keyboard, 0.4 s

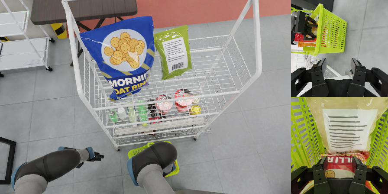R 50 1519 129, 30 95 7, -24 0 97, 50. L -329 1452 176, 84 53 -7, -53 81 -23, 50. Camera 1651, 0 91 42, 100 -1 0

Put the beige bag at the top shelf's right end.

R> a8 r18 k1 j1 x1 L> x1
